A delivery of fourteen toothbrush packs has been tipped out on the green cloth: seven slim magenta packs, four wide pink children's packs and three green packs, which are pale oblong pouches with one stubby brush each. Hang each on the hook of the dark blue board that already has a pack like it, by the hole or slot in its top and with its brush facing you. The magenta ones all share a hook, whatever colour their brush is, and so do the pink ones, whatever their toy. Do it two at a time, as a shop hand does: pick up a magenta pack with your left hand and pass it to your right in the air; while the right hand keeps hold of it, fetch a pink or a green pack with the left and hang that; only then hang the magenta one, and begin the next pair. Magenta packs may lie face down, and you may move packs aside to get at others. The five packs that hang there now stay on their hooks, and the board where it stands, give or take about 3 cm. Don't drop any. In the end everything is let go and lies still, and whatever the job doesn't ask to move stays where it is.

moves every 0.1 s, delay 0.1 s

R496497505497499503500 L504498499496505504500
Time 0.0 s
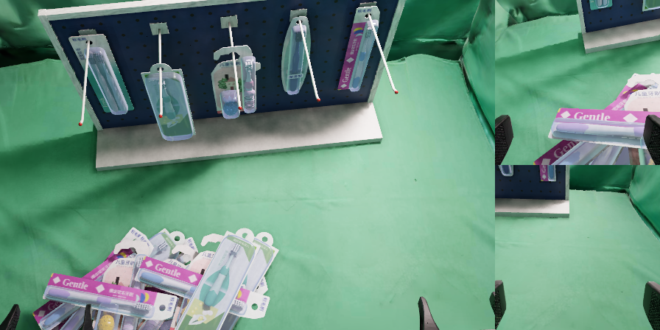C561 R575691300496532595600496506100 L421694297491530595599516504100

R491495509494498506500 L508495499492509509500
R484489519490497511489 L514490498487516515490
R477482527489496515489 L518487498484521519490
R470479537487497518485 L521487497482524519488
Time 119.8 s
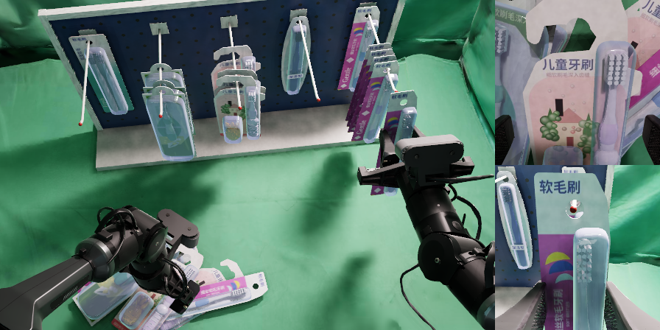C561 R554663357489523597599500511040 L458719312501600498583499444099

hold
hold
L500500500500500500472
L500500500500500500472
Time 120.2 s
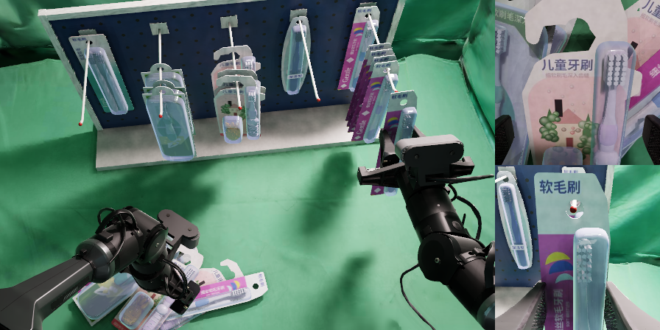C561 R554663357489523597599500511040 L458719312501600498583499444086

L500499500500500500485
L500500500500500500489
L500500500500500500489
L500500500500500500489
L500487500501500499490
L501474501501500498490
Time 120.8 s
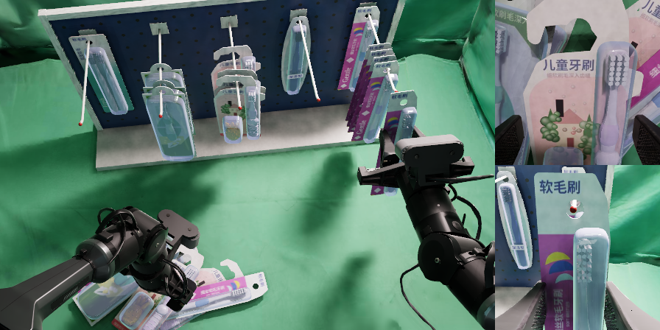C561 R554663357489523597599500511040 L458718312501600499583499444083

L505461507508500489490
L508452511515500480490
L514451516522500472490
L519454519525500468490
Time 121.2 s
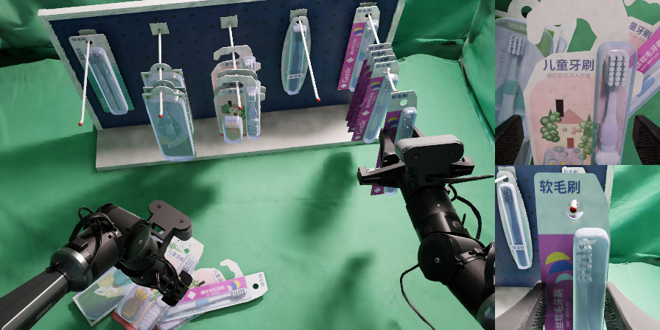C561 R554663357489523597599500511040 L460705314517598512582493444083

L526458524529498468490
L531460528531496469490
L533460531535492473490
L534459533537489476490
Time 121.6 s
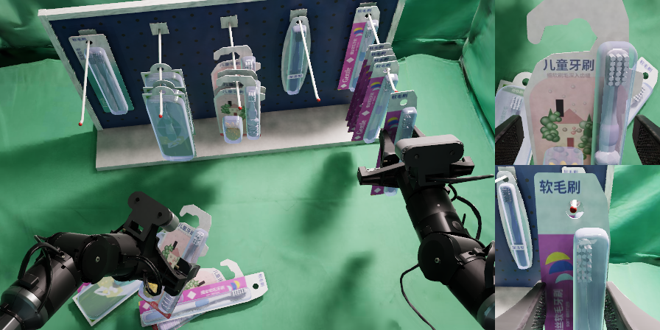C561 R554663357489523597599500511040 L469694321546578543580485442083

L535457534538487479490
L534455535538485481490
L533450534536480484490
L533449533533476486490
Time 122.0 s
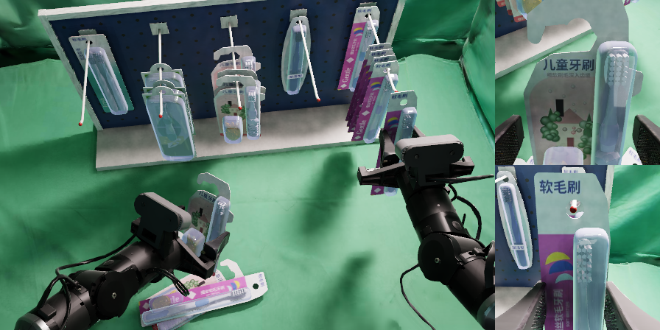C561 R554663357489523597599500511040 L483682331551542575585491448083

L527452529524468494490
L524451526516462498490
L515459521508461502490
L507470516502464504490
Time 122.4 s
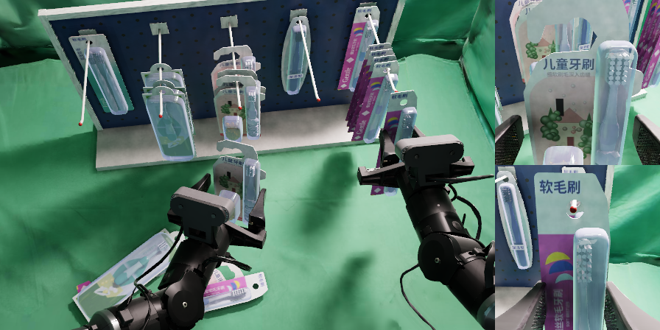C561 R554663357489523597599500511040 L494668340521521595598497479083

L500484517499474503490
L498492519499484503490
L498497520499492501490
L498499521500496500490
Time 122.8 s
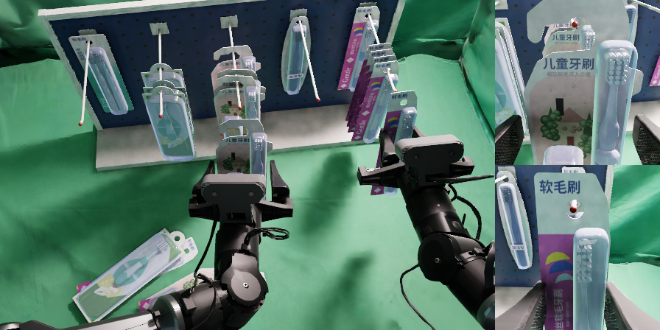C561 R554663357489523597599500511040 L495665345499522597600501501083

L498498515
L500497509
L502495505
L503494504
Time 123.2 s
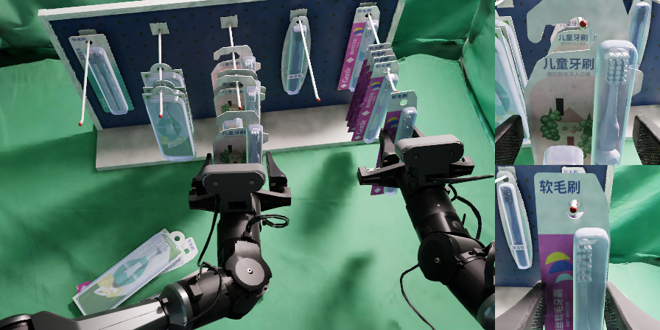C561 R554663357489523597599500511040 L493666348496523597600501504083

L503494504
L502495503
L501497502
hold
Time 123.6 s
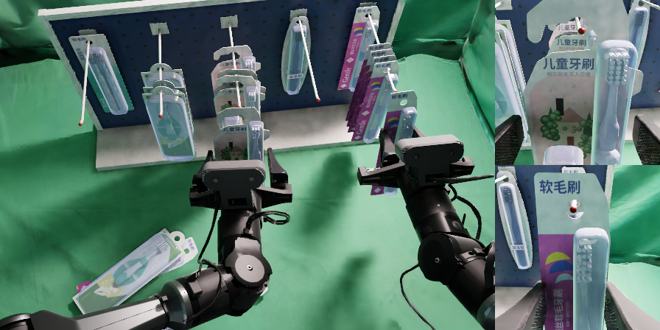C561 R554663357489523597599500511040 L494665349497522597600500503083

hold
hold
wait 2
L500503506500499501490
L501506513500499502490
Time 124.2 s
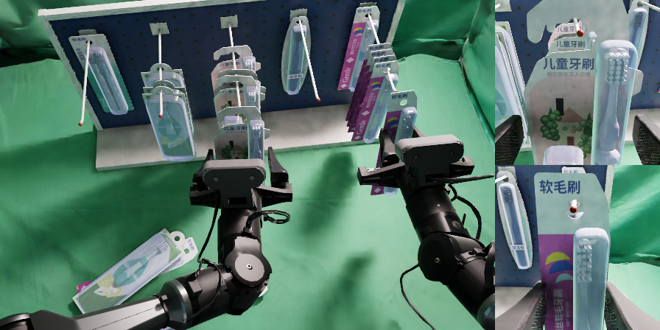C561 R554663357489523597599500511040 L494665350497522597600500503083

L501508517
L500508517500499502490
L499507517
L499506517
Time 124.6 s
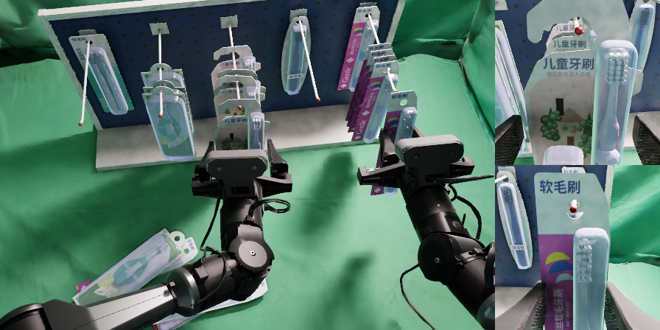C561 R554663357489523597599500511040 L494668355495522597600502505083

L499506520502500500490
L499505523505500500490
L499505527508500499490
L499505529511500499490
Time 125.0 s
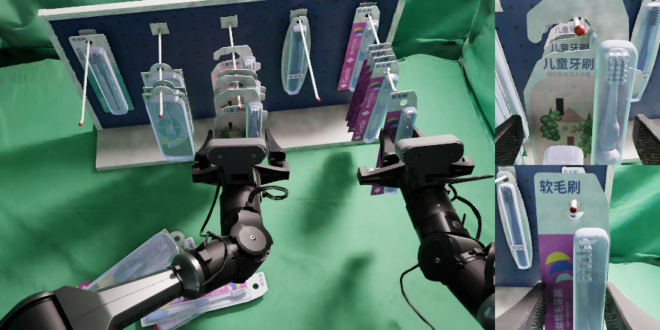C561 R554663357489523597599500511040 L493670363495518598600504505083

L499504527510500498490
L499503523509500498490
L498502513506500498490
L498502506503500499490
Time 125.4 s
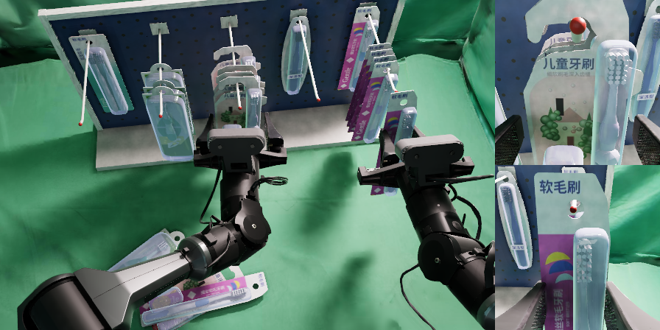C561 R554663357489523597599500511040 L493671371496508600600503504083

L498502502
L498502500
L497502499
L497502499
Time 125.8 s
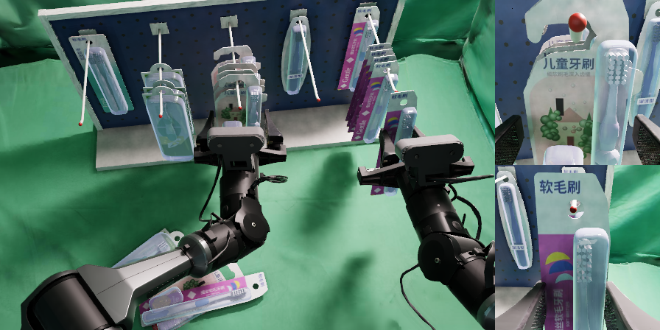C561 R554663357489523597599500511040 L493671372497507600600503503083

L498502499
L498502499
L498502499
L498502500
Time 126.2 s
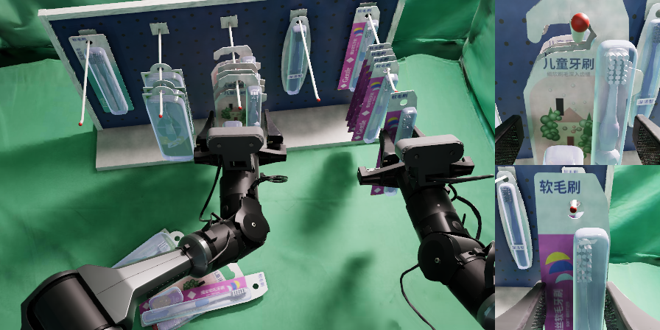C561 R554663357489523597599500511040 L493671372496507600600502503083

L498501500
hold
hold
L499501500500499500517
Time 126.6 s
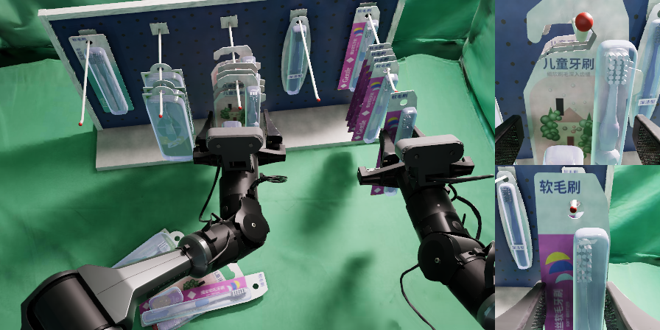C561 R554663357489523597599500511040 L492671372496507600600502504083

L500501500500500500517
L500501500499500500511
hold
hold
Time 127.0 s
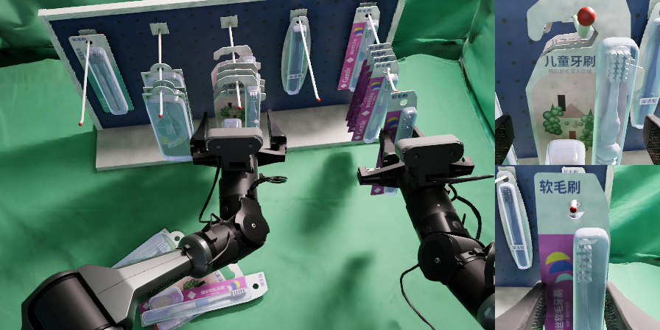C561 R554663357489523597599500511040 L492671372496507600600502504098

hold
L503499486
L504498472501501500500
R499503506 L504498464499506502500
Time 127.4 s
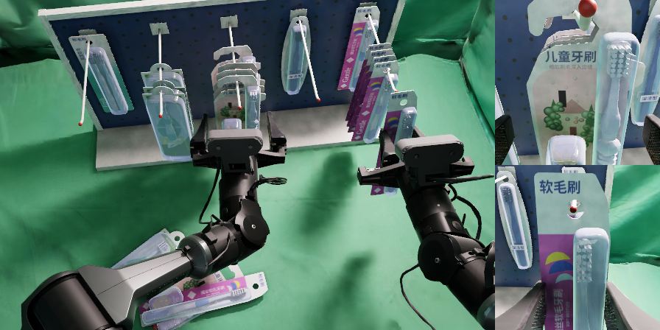C561 R554663357489523597599500511040 L493673368496508600600504504098

R498505512 L502497463497511503500
R498505517 L496503464493520506493
R498503519 L495511463489529509493
R498502518 L493519461485535512491
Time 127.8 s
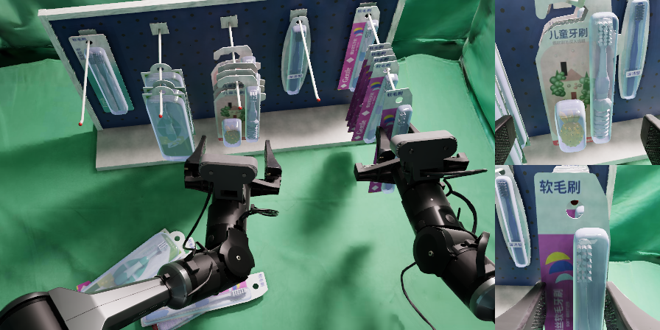C561 R553666361489525596599499512040 L491674356513516598598510486092

R498502518 L490522459483537514494
R498502521503500500490 L486524455481535516491
R498503523505500500490 L484526451480534517494
R498501527508500501490 L482528446479534518500
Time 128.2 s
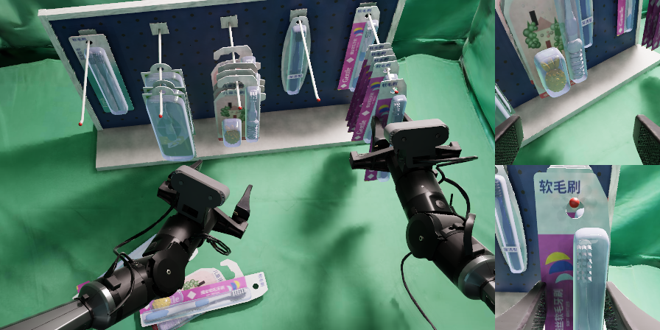C561 R553668368489523597599499511040 L485682343543540581584516448082

R498499530511500501490 L479530443479534519500
R497499527511500501490 L475530441478534519500
R498499523509500501490 L473529440478534519500
R499499514506500501490 L473526443479531519500
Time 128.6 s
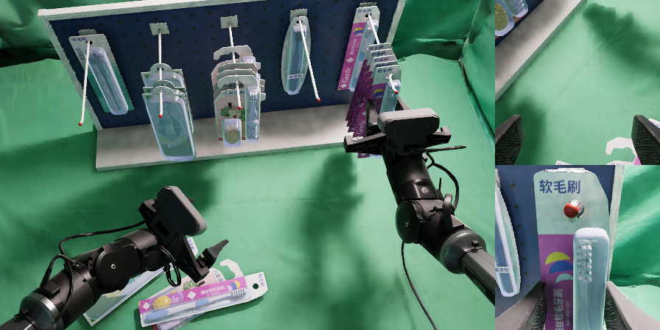C561 R552669377489511599599499511040 L477691325556567549556512418082

R500499507 L474523447481529519500
R500499503 L478515458486523516500
L481509466489519513500
L486503478493513509500
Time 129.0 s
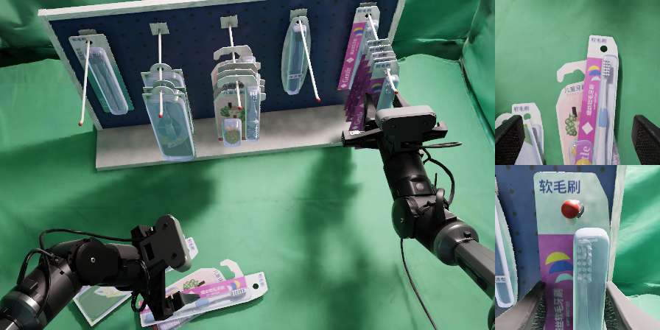C561 R552669379489509599599499511040 L470699310552584518530502405082

L490500485495509506500
L495498492497505503500
L498497496499503501500
L500496499
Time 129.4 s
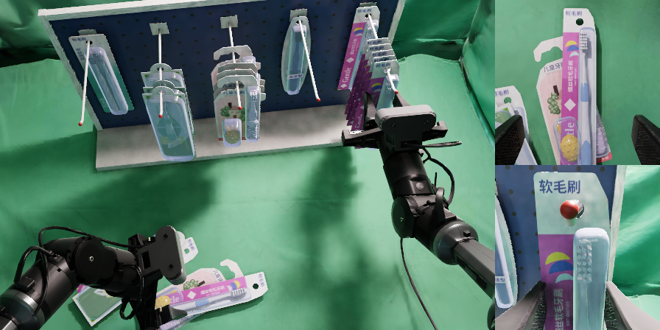C561 R552669379489509599599499511040 L467700306548587511524499403082

L500496500
L500496500
L500496500
L501496500
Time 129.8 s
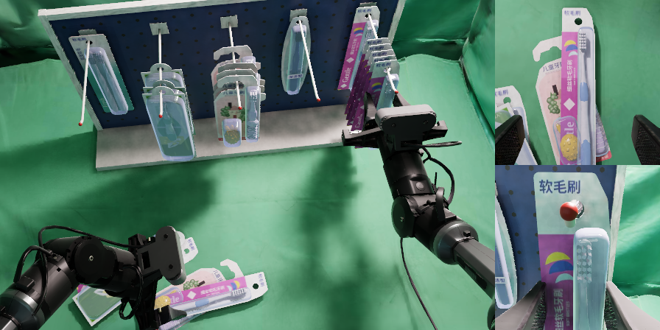C561 R552668379489509599599499511040 L467699306548587510523499403082

L501497500
hold
hold
hold
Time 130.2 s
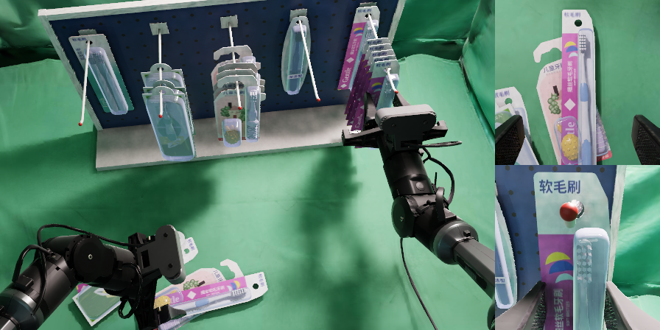C561 R552668379489509599599499511040 L467698306548587511523499403082

hold
R500500499500500500530 L490514497501500500483
R500500500500500500530 L479527495501500499483
R501500487500500500520 L477542494500500499491
R502500475 L481550497
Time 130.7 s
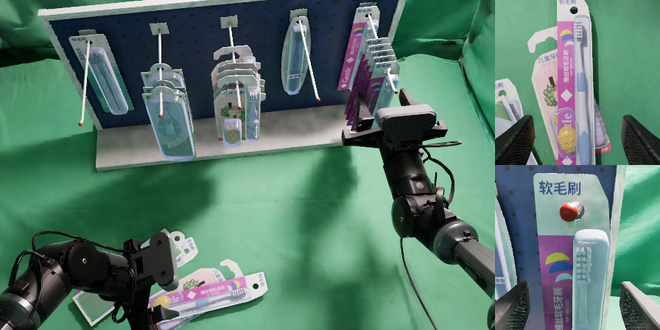C561 R552668379489509599599499511068 L462705304549587510521499402065

R501502467497499502500 L489547500500498500500
R500501467495498505500 L494542501
R492506470487495512500 L497532501
R485513473479492517500 L497527500
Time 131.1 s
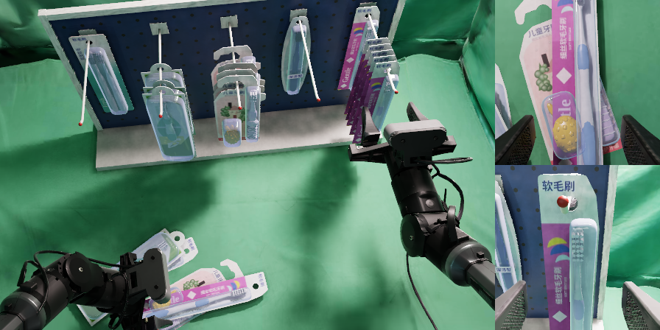C561 R553668369488513598599505512068 L460717305549586511521500402065

R476519473472492520500 L498518499
R472522473469493521500 L498512498
R469520473468497521500 L498508497
R466518472467500520500 L497507496498498501500
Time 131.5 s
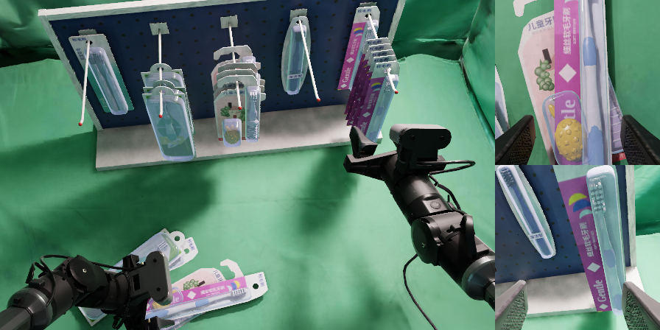C561 R545674362475539588594532512068 L460720305550586512521501402065

R467516472469502517500 L497507496498498501500
R468515472470504516500 L497507496498498501500
R473512474474505513500 L498505497
R477511477479504509500 L499503499
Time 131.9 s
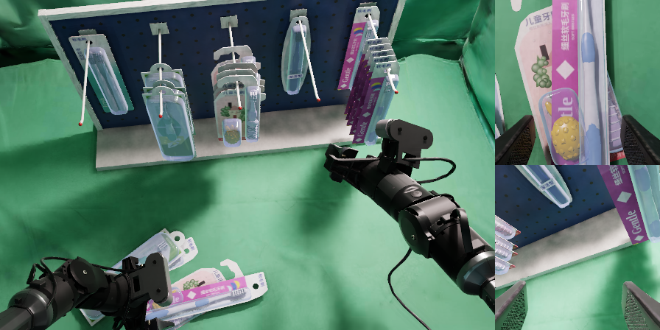C561 R535678353469561573586550494068 L460721304549587511522500403065

R483510483484503506500
R487509487488503504500
R492508492492501501500
R495506494496500500500
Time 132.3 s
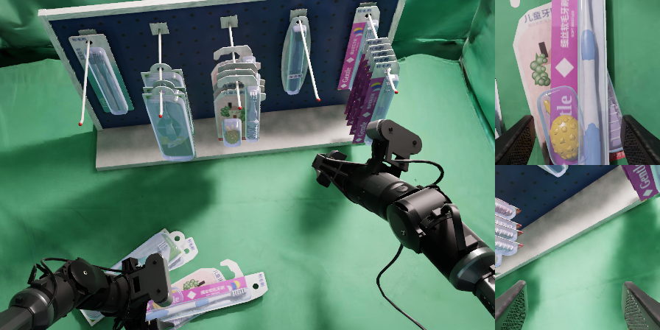C561 R531679349468569565583554484068 L460722304549587511523500403065

R497505496
R498505497
R498505497
R498505497
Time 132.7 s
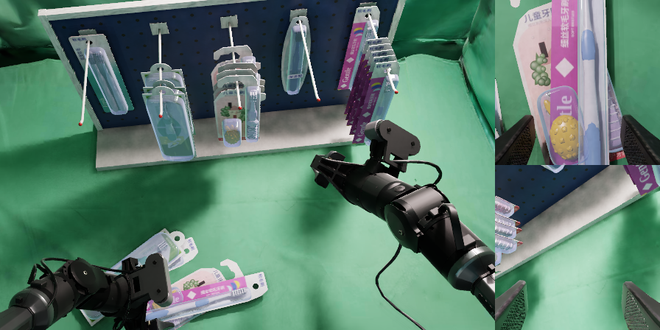C561 R531679349468569565583554483068 L460722304549587511523500403065

R498505497
R499504498
R500504498
R500503498
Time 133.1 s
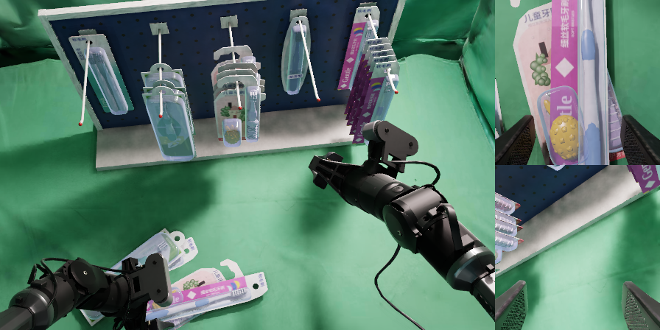C561 R530680349468569564583554484068 L460722304549587511523500403065

R500503499
R501502499
hold
hold
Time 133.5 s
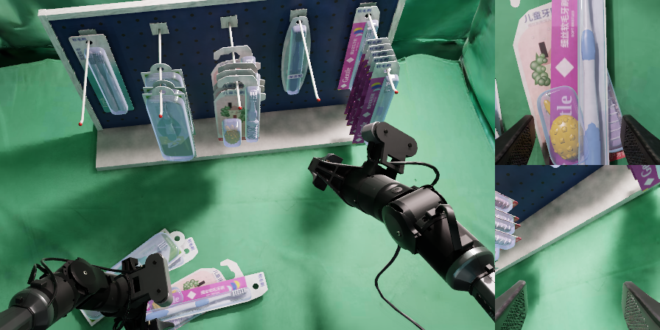C561 R530680348468570564583553484068 L460722304549587511523500403065

hold
hold
L500500500500500500464
L500500500500500500464
L500500499500500500479
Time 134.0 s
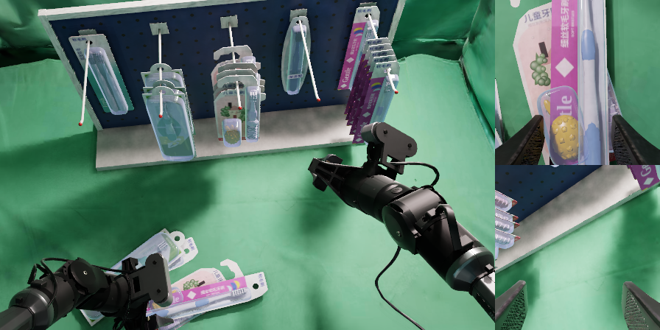C561 R530681348468570564583553484068 L460722304549587511523500403040

L500500500500500500490
L500500500500500500490
L500500500500500500490
R491497496497501502500 L500488500
R482496493494502503500 L501476500
R471492488491504505500 L505466504504495502490
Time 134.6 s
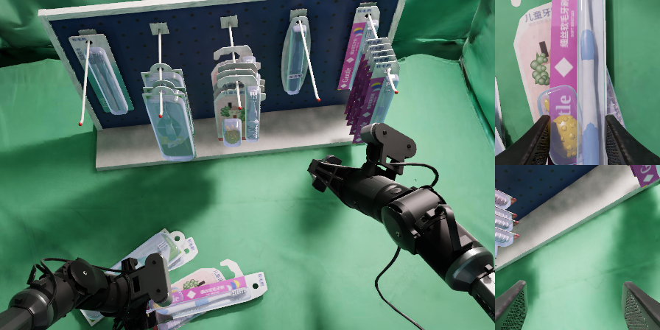C561 R528681347468572561583553482068 L459720304548587511524499403040

R465488486490506505500 L509460508508490503490
R460487483489508505500 L511460512511486505490
R458487481488510505500 L512461517513484506490
R457488480488511505500 L512463521516483506490
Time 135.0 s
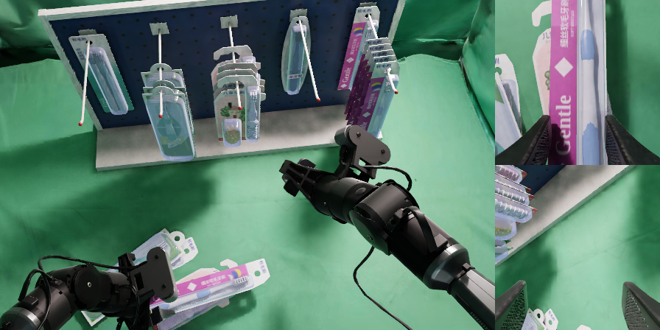C561 R515677340468578554578554469068 L462709305540589522534508406040

R457488480488512505500 L512464523518483506490
R460490481489512505500 L513465524519483504490
R463491483490512504500 L514465525520483503490
R468495487491512503500 L514466524521484501490
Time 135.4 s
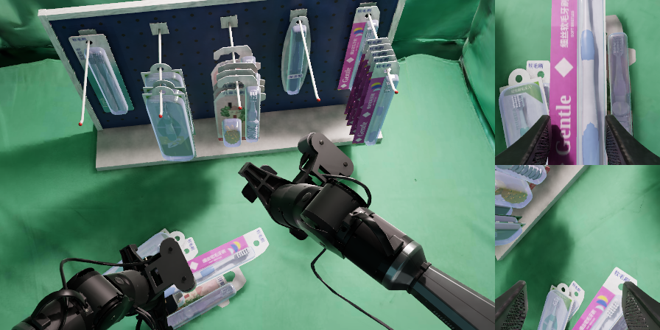C561 R501675333470583547571552453068 L465701311526586543548527417040

R472498490492513502500 L513468522521484501490
R481503496494511501500 L511474519520486501490
R487506501496508501500 L510477517518487501490
R493506505499504501500 L508481514515490500490
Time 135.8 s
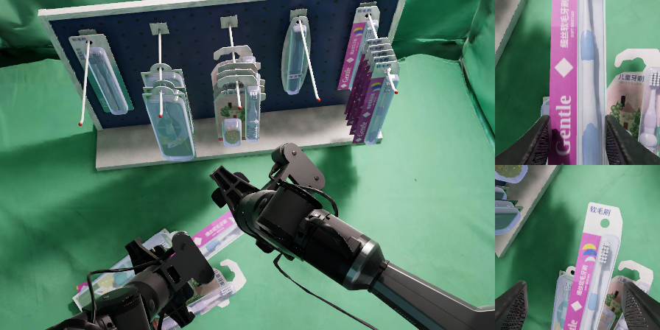C561 R493676330474586543565549442068 L469695316515576563558545432039

R496505506 L507482511512492499490
R497501505 L505486508508495499490
R498499505 L504488506505498498490
R498498505 L504490505504499498490
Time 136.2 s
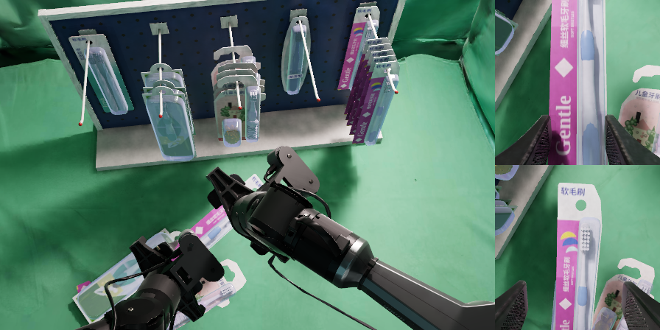C561 R492677330474587542565548441068 L470693318511571570561550439039

R498498505 L504491504503499499490
R498498504 L504491504503500499490
R498498505 L503491504
R498498504 L502493503
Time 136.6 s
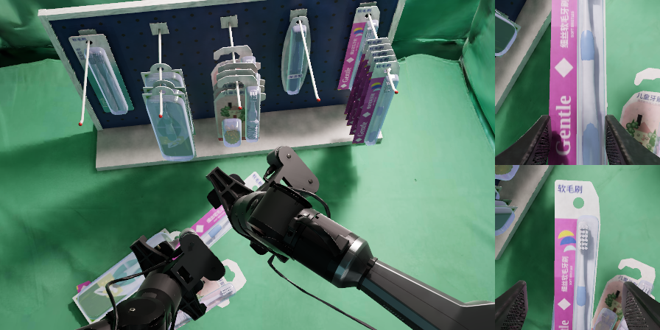C561 R492678330474587543564548441068 L470692319511570571562551440039

R499498503 L501495502
R499497502 L501497501
R500498501 L500498500
hold
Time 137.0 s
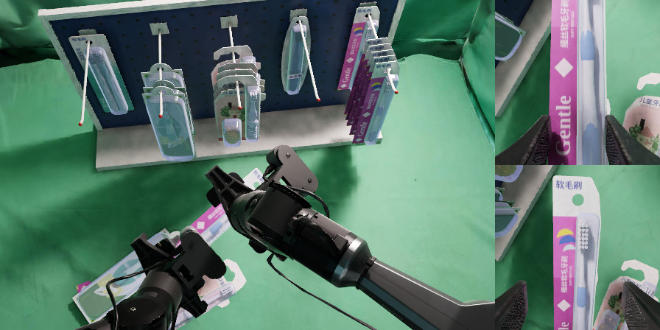C561 R492677331474586544564549441068 L471691319511569572562552441039

hold
hold
R498512507498501501500
R494524513496501502500
R493529514496501502500
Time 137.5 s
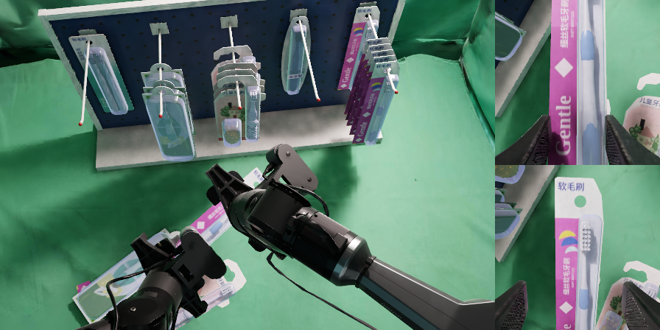C561 R491680333474586543563549440068 L471691319511569572562552441039

R492529512497500501500
R493524508
R494522506
R497516502498499500461
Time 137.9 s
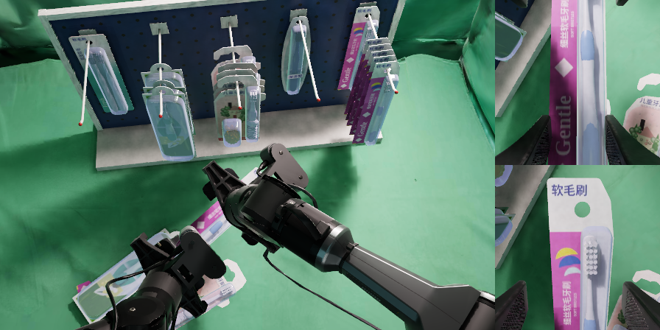C561 R488687337473586542562549439068 L471690319511569572562552441039

R499510500498499499461
R501506498498499499475
R501503498499499500490
R501503498499500499490 L502501500
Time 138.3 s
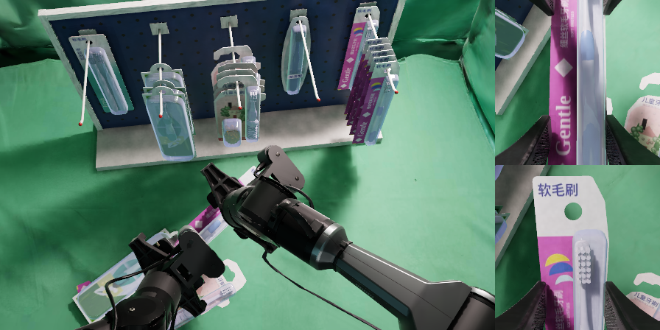C561 R488689338473587541562549438040 L470690319510569572563552441039

R501503498499500499490
R501503499
R501503499
R501503499
R501503499
R501503499
R501502499
R501503499
R501502499
R501502499
R501502499
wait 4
L500499500500500500528
L500499500500500500528
L499499500500499499518
R499495501 L498499500
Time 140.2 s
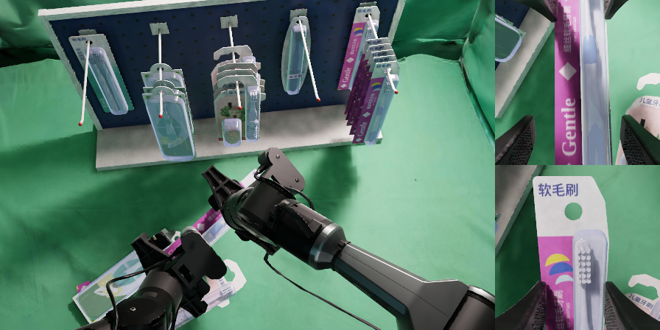C561 R489691337474588540563547438040 L471690319511569572561552440066

R498494501 L498500500
R498494501 L498500500
R498494501 L498499500
R498495501 L496491491
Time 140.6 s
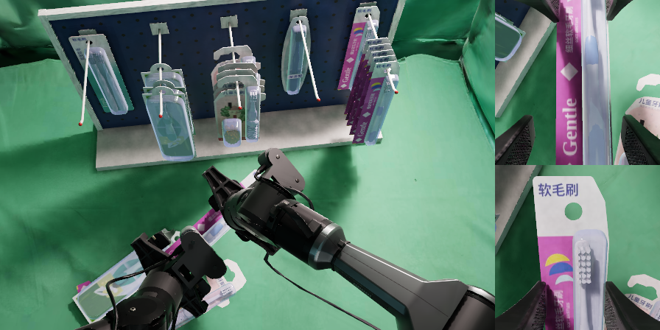C561 R489691337474588540563547438040 L471690319511569572562551441066

R498495501 L495482482
R510497512506496501490 L488485484492499502514
R521498523511492499490 L482493491483498503514
R542495531517484498490 L473508502474499503526
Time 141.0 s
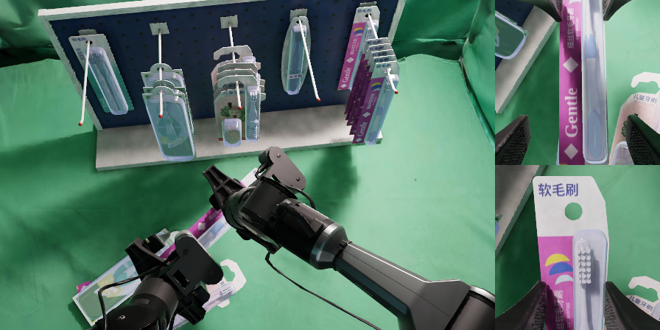C561 R491691340473586542565549442040 L469686315512573567563547438079

R557490534522478497490 L465519510468499502520
R565480526526476496490 L463525515467500500510
R565472518528477496490 L465528515468502498500
R563468509532481492490 L468526513472503497500
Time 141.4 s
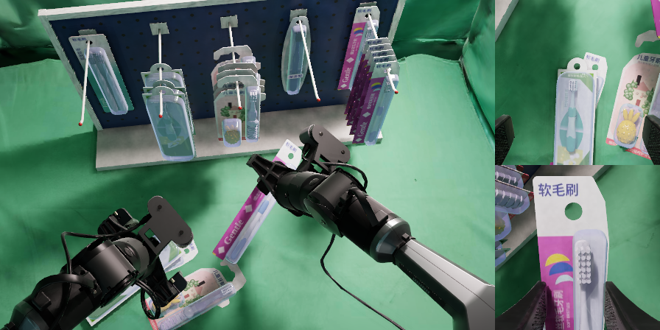C561 R512686349463576554578557472040 L456692320509592539566523429098

R563467506535485488490 L472523510475504495500
R560468503537491484490 L480518507481504495500
R557468502538496481490 L486513504486503496500
R554468502537501480490 L493508500492502497500
